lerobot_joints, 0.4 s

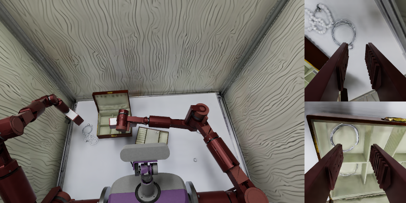R joints 27 110 7 -65 -105 -85 79, 448 161 88, 10 17 -98, -9 98 16, 33. L joints 104 -77 -75 -85 -4 -45 60, 501 459 121, 0 0 -100, 61 79 0, 20. Camera 52 -20 1142, 48 -2 -87, -6 -100 -1
{"right_j1.pos": 26.9, "right_j2.pos": 109.8, "right_j3.pos": 6.7, "right_j4.pos": -64.9, "right_j5.pos": -104.6, "right_j6.pos": -84.8, "right_j7.pos": 79.3, "right_grip.pos": 36, "left_j1.pos": 104.5, "left_j2.pos": -77.2, "left_j3.pos": -75.5, "left_j4.pos": -85.1, "left_j5.pos": -4.0, "left_j6.pos": -44.9, "left_j7.pos": 59.8, "left_grip.pos": 21}

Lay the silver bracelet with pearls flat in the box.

{"right_j1.pos": 29.6, "right_j2.pos": 107.6, "right_j3.pos": 4.0, "right_j4.pos": -69.8, "right_j5.pos": -101.8, "right_j6.pos": -82.8, "right_j7.pos": 76.7, "right_grip.pos": 36, "left_j1.pos": 104.5, "left_j2.pos": -77.2, "left_j3.pos": -75.5, "left_j4.pos": -85.1, "left_j5.pos": -4.0, "left_j6.pos": -44.9, "left_j7.pos": 59.8, "left_grip.pos": 21}
